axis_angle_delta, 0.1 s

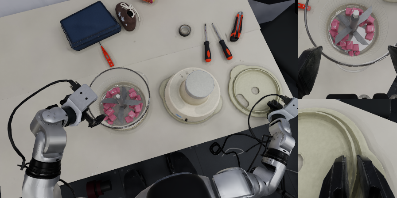R 166 -509 23, 57 -58 -58, -78 -61 -15, 15. L 315 146 220, 28 -49 -82, -88 -47 -2, 83. Camera 138 30 831, 24 -7 -97, -30 -95 0

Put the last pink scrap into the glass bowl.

right position: 0.0 0.0 0.6; rotation: -0.25 -0.81 -0.54 0.5; gripper: 2.2
left position: 0.0 0.0 0.0; gripper: 8.4
